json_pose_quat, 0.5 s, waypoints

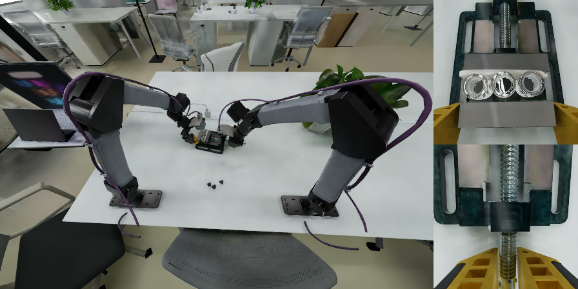R 287 -48 28, 15 32 -93, 98 -18 9, 13. L 320 119 38, -14 -63 -77, -98 21 0, 80. Camera -79 2 554, 55 4 -83, 4 -100 -2
{"right": {"position": [0.287, -0.048, 0.028], "rotation": [0.076, -0.751, -0.635, -0.164], "gripper": 0.013}, "left": {"position": [0.320, 0.119, 0.038], "rotation": [0.266, 0.590, -0.731, 0.214], "gripper": 0.080}}

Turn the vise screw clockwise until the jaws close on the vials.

{"right": {"position": [0.292, -0.037, 0.035], "rotation": [0.238, -0.766, -0.594, -0.068], "gripper": 0.000}, "left": {"rotation": [0.267, 0.589, -0.732, 0.214], "gripper": 0.070}}
